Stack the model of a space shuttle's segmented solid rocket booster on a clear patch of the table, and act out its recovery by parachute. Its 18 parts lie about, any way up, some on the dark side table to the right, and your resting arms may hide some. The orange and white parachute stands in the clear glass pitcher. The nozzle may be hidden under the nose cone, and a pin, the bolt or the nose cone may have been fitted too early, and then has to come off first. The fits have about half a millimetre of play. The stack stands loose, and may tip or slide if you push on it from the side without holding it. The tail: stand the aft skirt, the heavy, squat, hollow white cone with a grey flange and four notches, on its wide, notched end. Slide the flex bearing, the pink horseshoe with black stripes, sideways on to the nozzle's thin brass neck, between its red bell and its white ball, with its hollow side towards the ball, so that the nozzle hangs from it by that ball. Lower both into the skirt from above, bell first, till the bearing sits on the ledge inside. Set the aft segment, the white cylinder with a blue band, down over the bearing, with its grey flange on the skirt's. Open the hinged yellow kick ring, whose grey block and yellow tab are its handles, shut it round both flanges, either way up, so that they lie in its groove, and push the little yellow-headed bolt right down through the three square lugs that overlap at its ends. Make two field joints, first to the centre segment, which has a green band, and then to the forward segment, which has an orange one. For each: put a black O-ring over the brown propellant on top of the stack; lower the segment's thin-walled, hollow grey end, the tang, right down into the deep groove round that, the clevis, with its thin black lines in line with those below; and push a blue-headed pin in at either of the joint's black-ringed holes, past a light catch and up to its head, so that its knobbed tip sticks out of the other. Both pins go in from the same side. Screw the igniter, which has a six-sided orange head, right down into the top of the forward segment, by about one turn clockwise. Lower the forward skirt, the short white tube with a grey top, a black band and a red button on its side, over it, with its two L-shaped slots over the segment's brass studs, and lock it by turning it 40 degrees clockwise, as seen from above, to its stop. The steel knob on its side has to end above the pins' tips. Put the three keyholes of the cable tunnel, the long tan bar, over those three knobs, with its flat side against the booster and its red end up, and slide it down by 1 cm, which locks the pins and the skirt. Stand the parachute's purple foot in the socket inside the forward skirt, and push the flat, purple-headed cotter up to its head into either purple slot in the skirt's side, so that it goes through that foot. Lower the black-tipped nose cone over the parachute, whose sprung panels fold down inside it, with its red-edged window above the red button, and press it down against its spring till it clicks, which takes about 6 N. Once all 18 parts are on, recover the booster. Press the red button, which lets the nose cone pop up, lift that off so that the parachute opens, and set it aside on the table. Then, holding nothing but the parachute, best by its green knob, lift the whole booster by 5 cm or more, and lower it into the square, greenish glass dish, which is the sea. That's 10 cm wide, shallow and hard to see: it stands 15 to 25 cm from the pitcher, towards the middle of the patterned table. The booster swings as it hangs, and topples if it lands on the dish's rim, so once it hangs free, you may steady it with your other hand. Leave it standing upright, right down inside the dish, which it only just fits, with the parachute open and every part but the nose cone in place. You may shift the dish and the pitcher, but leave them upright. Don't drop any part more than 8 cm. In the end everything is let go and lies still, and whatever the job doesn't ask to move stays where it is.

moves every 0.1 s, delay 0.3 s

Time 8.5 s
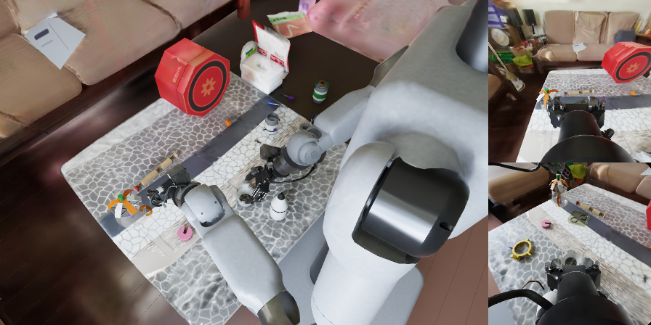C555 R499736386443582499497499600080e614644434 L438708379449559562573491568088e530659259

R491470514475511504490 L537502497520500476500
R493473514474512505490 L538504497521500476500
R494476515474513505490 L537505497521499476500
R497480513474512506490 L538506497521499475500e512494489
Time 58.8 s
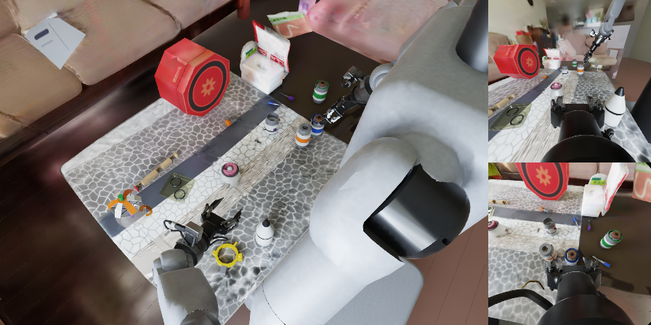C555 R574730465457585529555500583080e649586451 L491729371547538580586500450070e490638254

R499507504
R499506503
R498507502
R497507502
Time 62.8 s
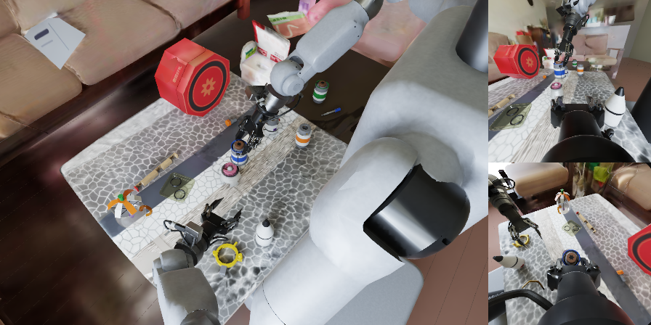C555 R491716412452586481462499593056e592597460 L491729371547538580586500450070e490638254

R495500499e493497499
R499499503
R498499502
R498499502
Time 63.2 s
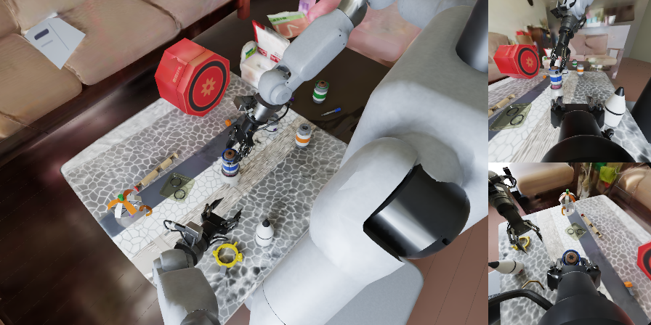C555 R487719408453586480460500591056e584599458 L491729371547538580586500450070e490638254

R498499501
R498499501
R498499501
R498499501
R498498500
R498498500
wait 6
R500502500
R500503500
R500505501
R501506502
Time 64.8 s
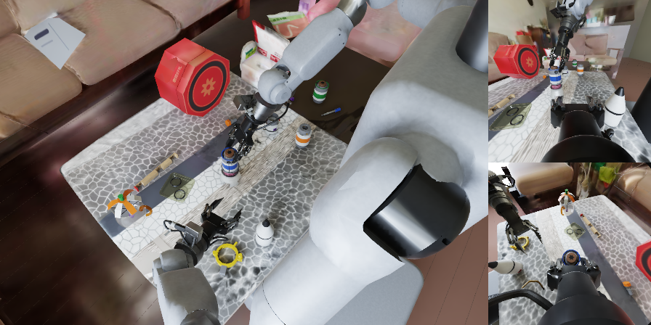C555 R486718409453586480460499592056e583599458 L491729371547538580586500450070e490638254

R501506501
R501506501e493497499
R501507500e492496499
R501506503
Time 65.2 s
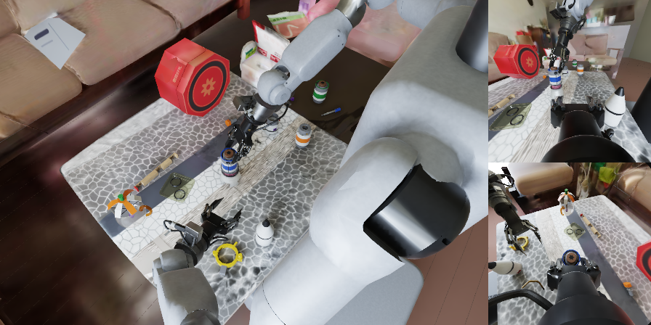C555 R486720409453586480460499592056e583599458 L491729371547538580586500450070e490638254

R500507503
R500508501
R501507500
R501506500
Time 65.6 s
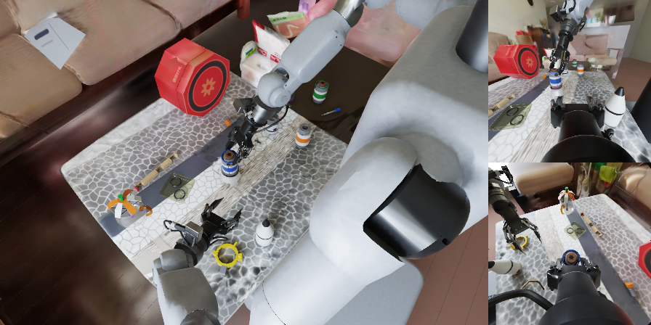C555 R486722409453586480460499592056e581598458 L491729371547538580586500450070e490638254

R500508500
R501507500
R501503500
R500500500
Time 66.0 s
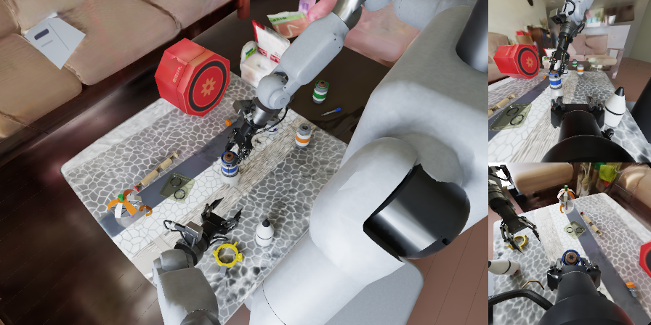C555 R486724409453586480460499592056e580599457 L491729371547538580586500450070e490638254

hold
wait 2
R500500500500500500520 L498502487498498501468
R500500500500500500520 L496505473495496502468
R508485504500500500518 L494509452491492503476
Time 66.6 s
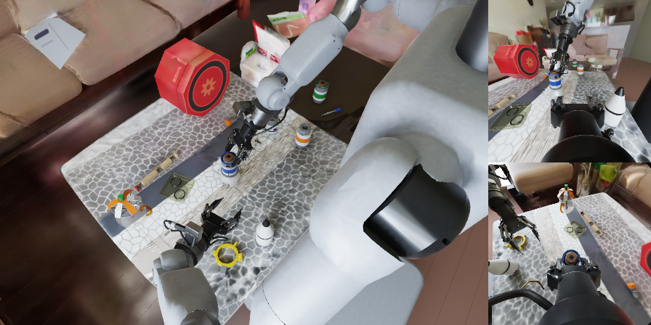C555 R485724409453586480460499592056e580600457 L491729371547538580586500450070e490636252

R517470507500500500506 L492509443489490504493
R518467506503494502500 L494510436488490504500
R516474498506488503500 L494509439489490504500
R512485491510479505500 L495510438489490504500
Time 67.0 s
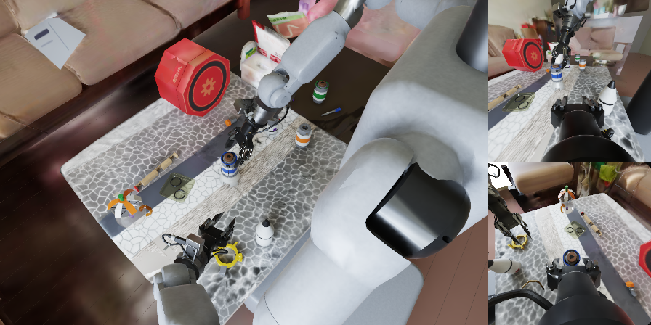C555 R488718411453586480460499592075e583596459 L487733354536549580591499459039e491628243

R509493487514471507500 L494510437489490504500
R508497485515468507500e482478498 L496509445490492503500
R507496485515469507500e480477496 L498508452491493502500
R507496487516469507460 L500506466493495501500e504484491
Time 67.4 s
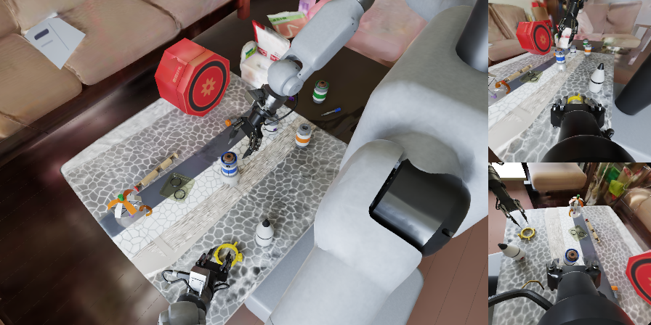C555 R492711409451585479436482575075e585587460 L483736329520563575597500474039e492613231

R508497485516468507460 L502506474495497500500e504490493
R508497485516469507466 L499501491
R508499486517470507485 L498500497
R508501485518471507494 L498499501
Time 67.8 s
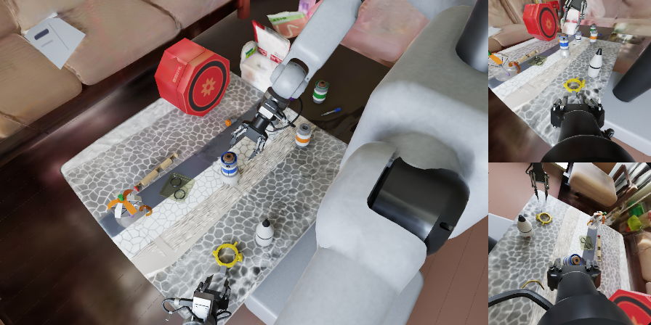C555 R495709402452585476413458525041e576578458 L483739313513571570598500482039e493605226

R509503485520472506500
R509505484521473507500
R509507483522474508500
R512510483524476508500
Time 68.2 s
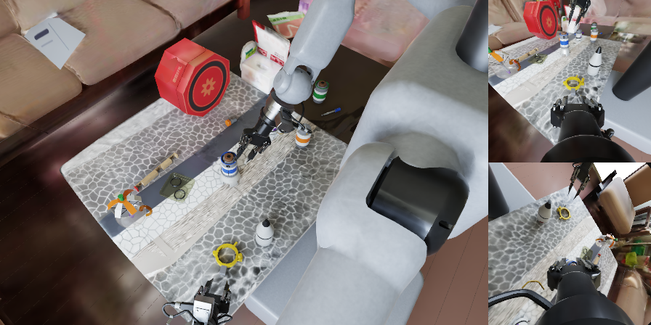C555 R496709398453586479416449481031e565572453 L483739313513571569598500482039e494604226

R512511481524477509500
R514515479525478509500e515561512
R516519480527479509500e549593532
R510518485531480514500e550603524
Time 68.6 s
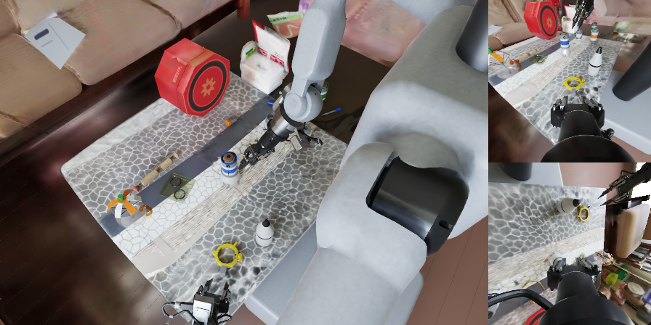C555 R499712390445583492442455433031e553576446 L482739313513571570598500482039e494604226

R507517483537477518500e529599501
R505515485537478519500e510586485
R504513485536478520500e497574473
R504509484528483516500e496558475
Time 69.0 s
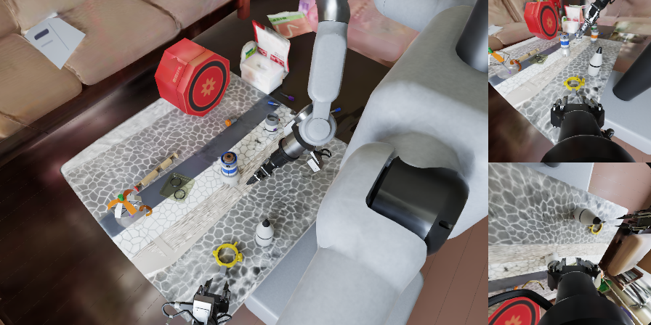C555 R504719384439580500464473411031e555596445 L482739313513571570598500482039e494604226

R506508485519488511500e501543481
R507508492508495503500
R502504501
hold
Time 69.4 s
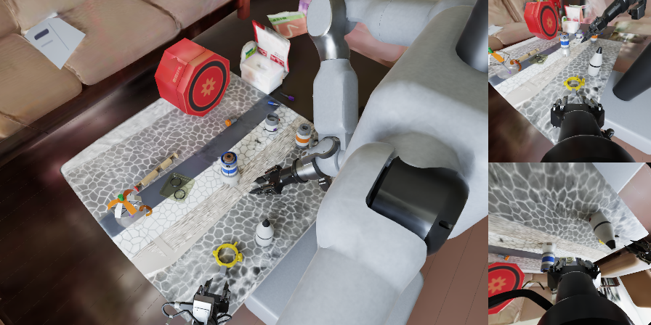C555 R504721379425566509486497401031e555611441 L482739313513571570598500482039e494604226

hold
R501501502
R501501502
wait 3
L502508509
L504515516
L503515518500501500500
L501512513
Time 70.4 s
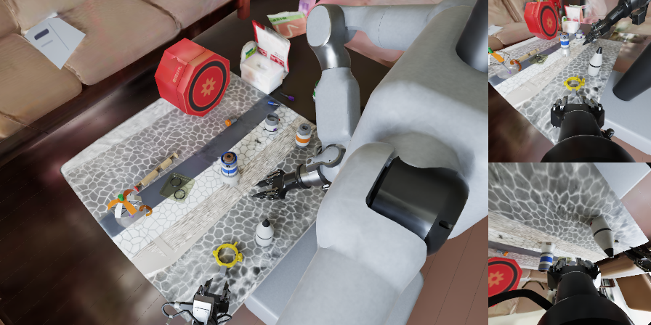C555 R505722379425566510486500401031e556615439 L482740314513571569598500482039e494606226

L500511511
L502510509
L502507505
L503506503
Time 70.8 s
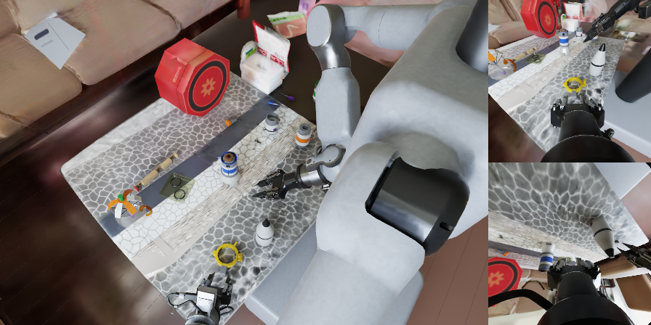C555 R505722379425566510486500401031e556615439 L483745320513571569598500481039e495612228

L503506504
L503507505
L504507505
L504507504
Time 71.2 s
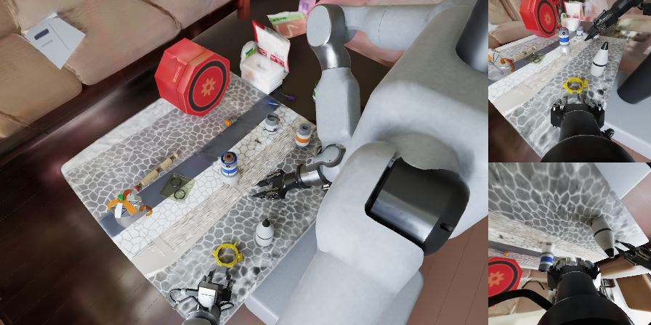C555 R505722379425566510486500401031e556615439 L483747322513571570598501482039e496615229

L504506503
L504504500500501499461
L504503499500501499461
L503502499499501500473
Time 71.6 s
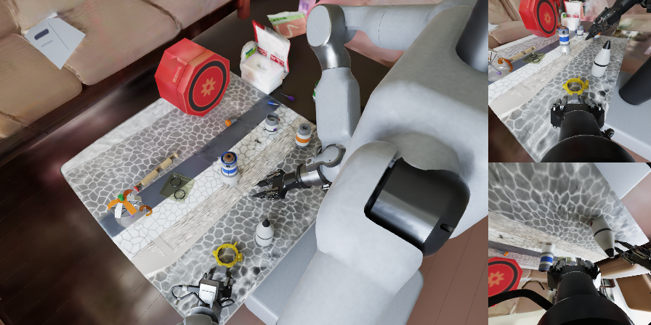C555 R505722379425566510486500401031e556615439 L483749324513570570598501482033e496617230

L503502499499501500483
L503502499500500500483
L503502498500500499483
L504503498
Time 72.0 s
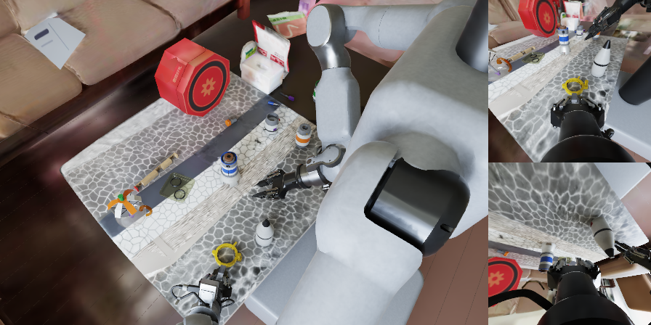C555 R505722379425566510486500401031e556615439 L484749324513571570598501481018e496618230

L504503498
L504502499
L504502499
L504502499
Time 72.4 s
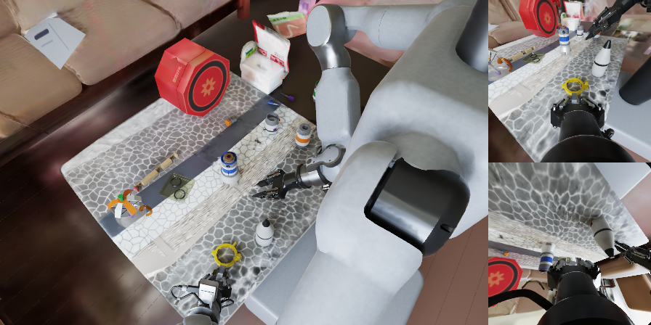C555 R505722379425566510486500401031e556615439 L483749324513570570598501482018e496618231

L504502499
L504502499
L504502499
L503502499
L503502499
L502502499
L502502498
L502502498
L502502498
L502502498
L502489498
L502476498
L500474514500497501490
L500480530501493501490
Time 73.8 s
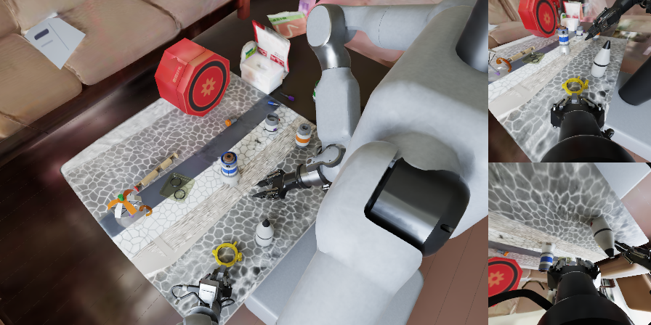C555 R505722379425566510486500401031e556615439 L485747324514571569598499481018e496616230

L502485528502495500490
L501491527502495500490
L498494533501492501490
L501491542502491501490
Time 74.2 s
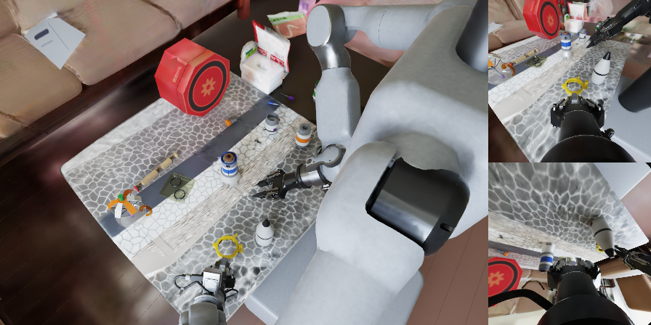C555 R505722379425566510486500401031e556615439 L486741331510571570599499487018e495614229

L498491531503494501490
L497492530502494501490
L495494534501492501490
L499490542503492501490
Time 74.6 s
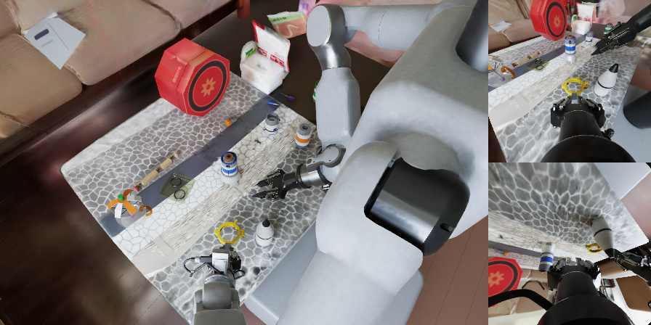C555 R505722379425566510486500401031e556615439 L488740342503571571600499496018e497619231

L497491530502494501490
L496492524502495501490
L494493523501495501490
L496494523502495501490
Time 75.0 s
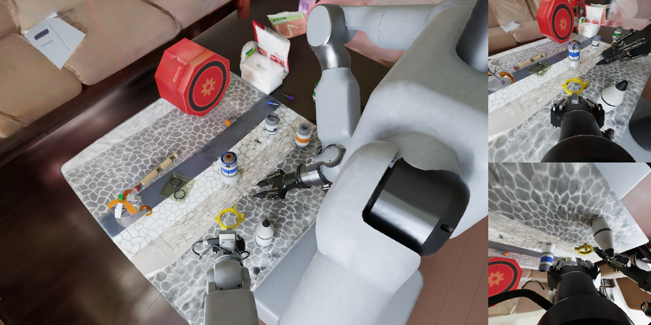C555 R505722379425566510486500401031e556615439 L489739353496571570600499506018e499625234

L495493519502496501490
L495495514501497501490
L493494511501497501490
L494495510501497501490
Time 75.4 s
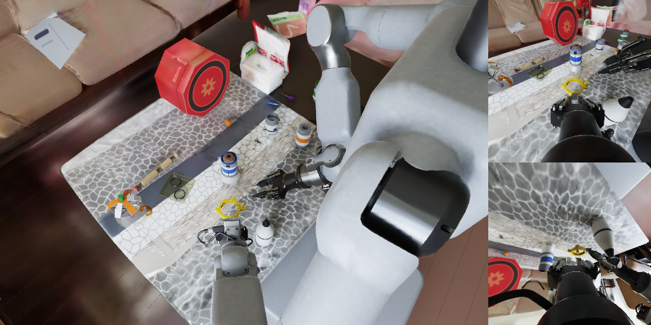C555 R505722379425566510486500401031e556615439 L489739361492571570599499512018e501630236

L494495509501498501490
L494495511501498501490
L493495510501497501490e506507503
L494494510502497501490e506507502
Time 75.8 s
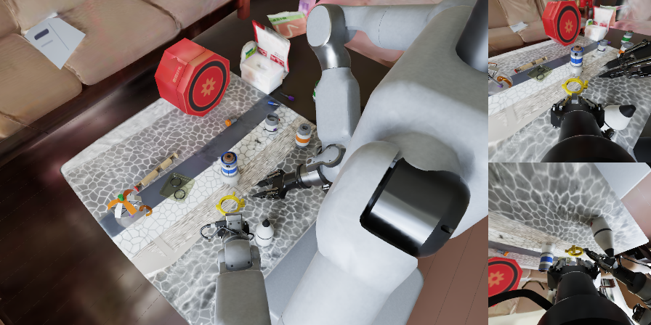C555 R505722379425566510486500401031e556615439 L490738363491571570599499514018e502632237

L495496505
L495497502
L494497502
L494497502
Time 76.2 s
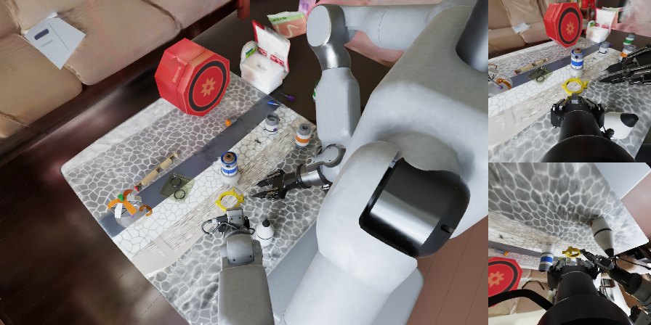C555 R505722379425566510486500401031e556615439 L489738366489570570599499517018e503634238

L494497501
L494497501
L494497501
L494497501
L494497501
L496498501
L498499500
hold
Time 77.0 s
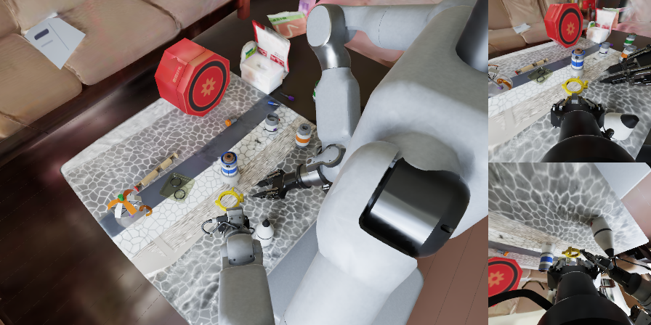C555 R505722379425566510486500401031e556615439 L488737367488570571599500517018e503635238

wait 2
R493509501
R488515503
R487514503e519515504
R488510502e525517507
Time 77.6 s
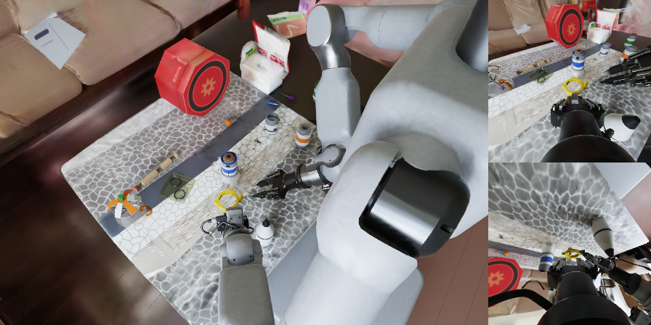C555 R504724379426566510486500401031e558617439 L488737367488570571598500517018e503635238

R491510503
R490506501
R494504501e518511504
R495503499e524514505
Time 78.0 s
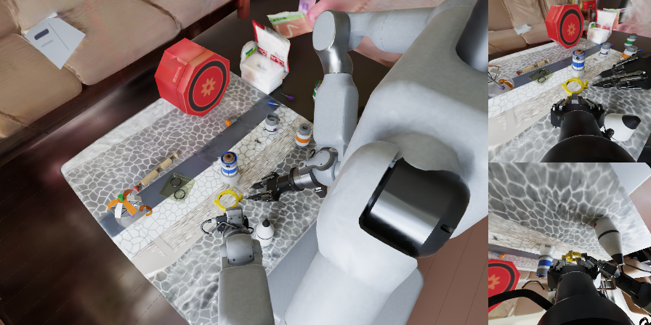C555 R500729381426566510486500401031e563622440 L488737367488570571598500517018e503635238

R496505501
R493504500
R493504501e512508500
R493504499e515510501
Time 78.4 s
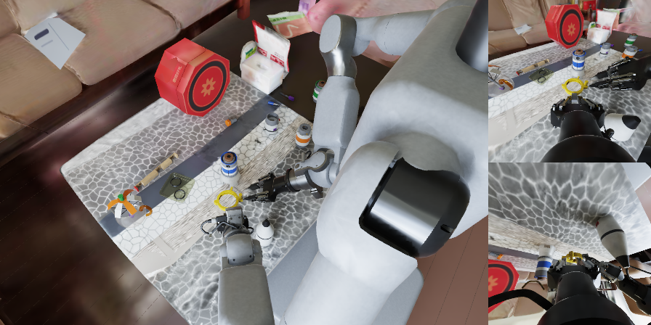C555 R498730381426566510486500401031e568625441 L488737367488570571598500517018e503635238

R497503501499500500470
R498500500499500501470
R499499500500500501481
R499499500500500500491
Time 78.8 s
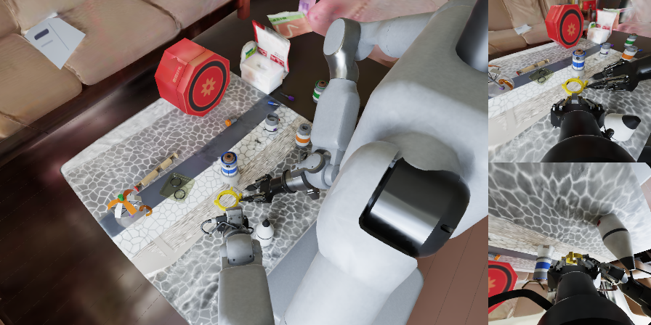C555 R496732381426566510487499401020e571627441 L488737367488570571598500517018e503635238

R499499500500500500491
R499499500500500500491
hold
hold
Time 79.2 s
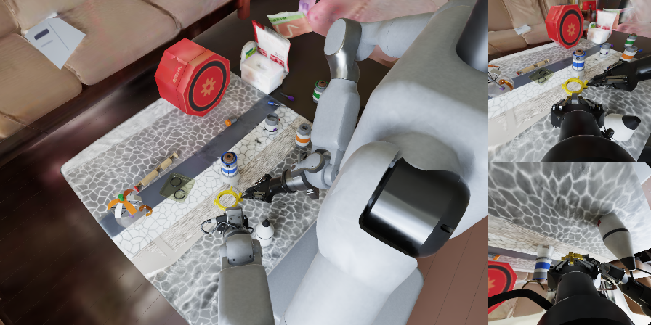C555 R496732381425566510487499401010e572627441 L488737367488569571598500517018e503635238

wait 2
R499494500
R499488500
R499483499
R499482499e507495507
R502484501495505497491e511495509
R505486502490509493491
R507492503485515489491
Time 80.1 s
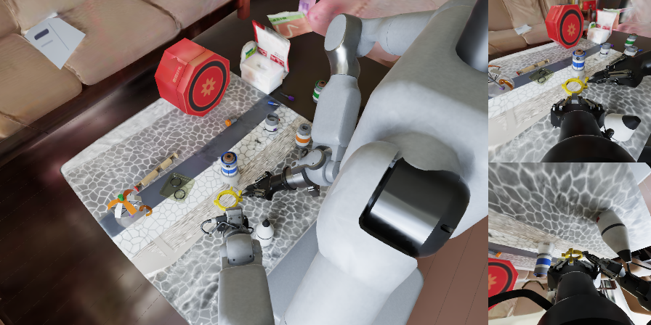C555 R496726382426567510485499401010e573624444 L488737367487569571598500517018e503635238

R508497506481520486491
R509504505478522485491
R509509506478522484491
R510514508479522484491
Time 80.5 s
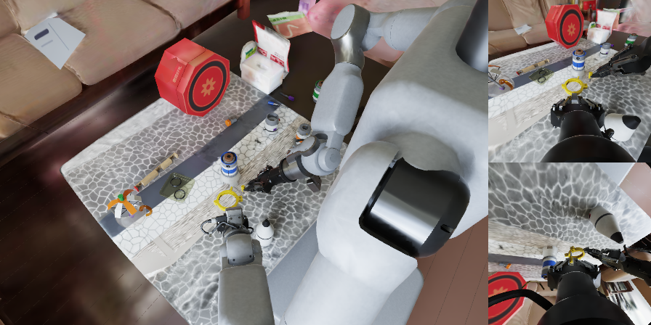C555 R500724384440580510464485408010e578623447 L488737367487569571598500517018e503635238

R508516511480522484491
R509518511480522484491
R509518512480523484491
R510519513480523484491
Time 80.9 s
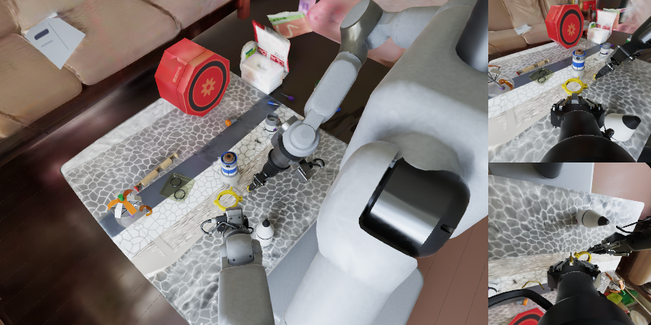C555 R506731386467594495429472436010e586623449 L488737367487569571598500517018e503635238

R509519513480523484491
R510519514480523483491e505505498
R511520515480523483491e502506496
R508518515483520485491
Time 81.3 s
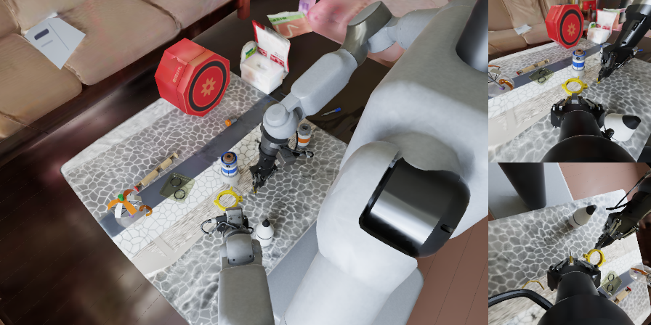C555 R511737389486595473407478471010e590626449 L488737367487569571598500517018e503635238

R507517512486518487491
R505512507490513491491
R505510506493509493491
R502505502497504497491
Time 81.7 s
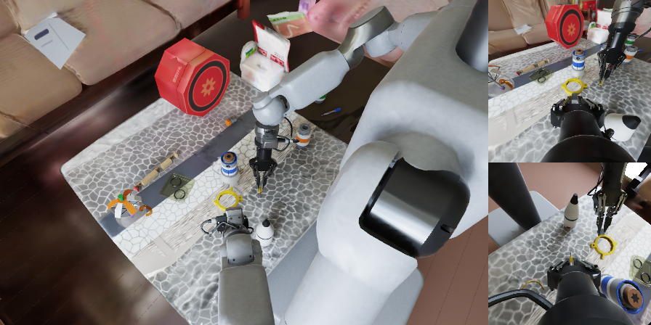C555 R514743392495589454400493498010e591628447 L488737367487569571598500517018e503635238

R500503502
hold
hold
hold
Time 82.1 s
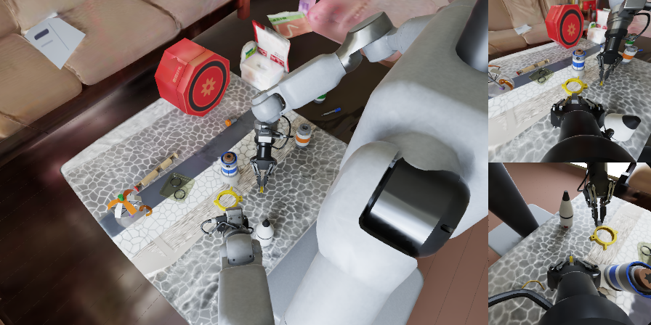C555 R515745394496586450400499506010e591630446 L488737367487569571598500517018e503635238

R501504499
R501507499
R501506499
R501506500
R501507500
R501506499
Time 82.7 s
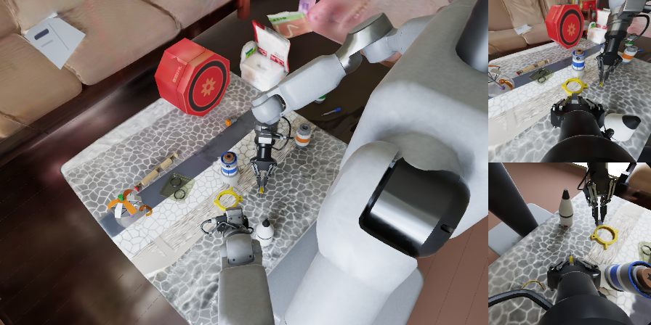C555 R515746394496586450400499506010e591631445 L488737367487569571598500517018e503635238

R501503499500500499517
R501502499500500500517
R501502500500500500514
R502501500500500500505
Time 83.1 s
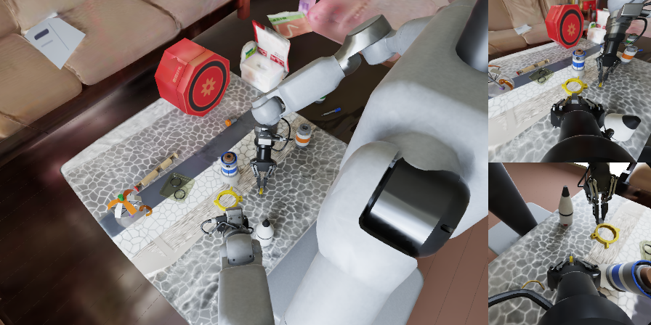C555 R515748394496586450400499506017e590632445 L488737367488569571598500517018e503635238

R502501500
R502501500
hold
hold
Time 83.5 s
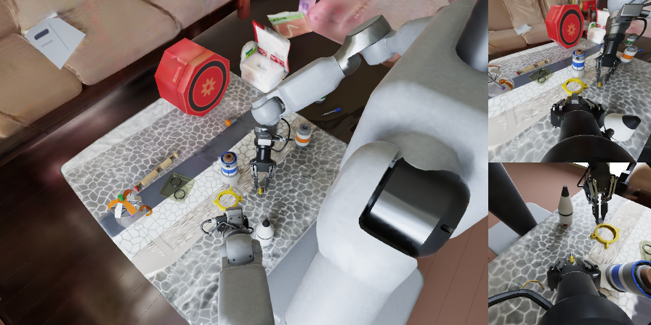C555 R516748394496586450400499506026e591630446 L488737367488569571598500517018e503635238

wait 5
R499486507
R498472514
R474466508508507505500
R454469495515513510500
R447467478515513512500
R445468479516514512500
R459483481511509509500
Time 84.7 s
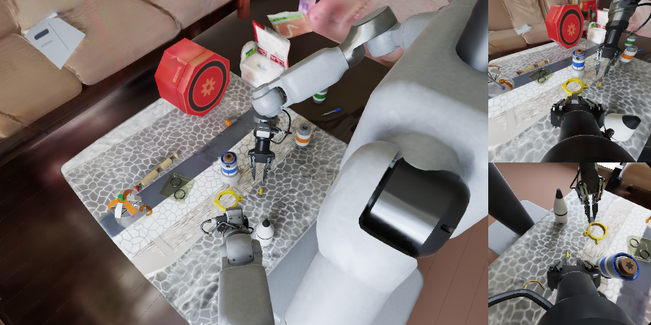C555 R505737397484592465402490519026e591628447 L488737367488569571598500517018e503635238

R477499484505504505500
R490514496502502501500e488506492
R493519496e488506493
R496512501500501499485
